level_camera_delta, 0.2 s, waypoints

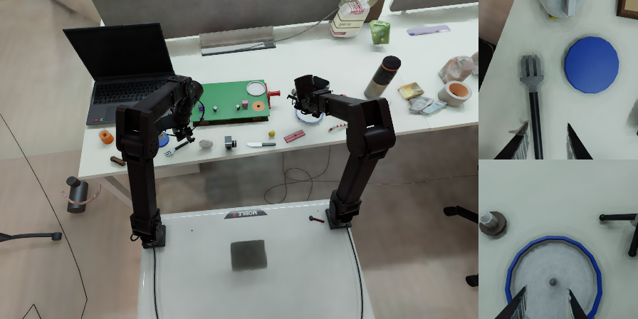R 267 823 662, 29 76 58, 87 4 -48, 33. L -246 830 533, -35 93 -10, -51 -9 86, 33. Camera 886, -1 89 46, 100 2 0

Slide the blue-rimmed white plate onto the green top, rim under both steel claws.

R504502496498500497499 L499507489494496502501
